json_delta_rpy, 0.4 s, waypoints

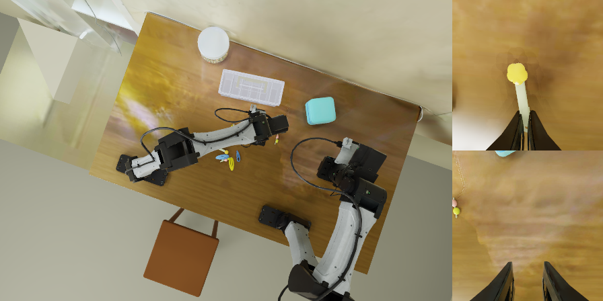R 249 -318 178, 25 1 -97, 1 -100 -1, 27. L 268 -57 24, -1 2 -100, 13 -99 -2, 8. Camera 157 -3 942, 3 2 -100, 34 -94 -1

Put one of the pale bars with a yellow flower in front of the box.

{"right": {"position": {"x": 0.1, "y": 0.1, "z": 0.0}, "rotation": {"roll": -0.1, "pitch": 0.0, "yaw": -0.1}, "grip": 0.28}, "left": {"position": {"x": 0.5, "y": -0.9, "z": -1.8}, "rotation": {"roll": -0.1, "pitch": 0.1, "yaw": -0.2}, "grip": 0.05}}
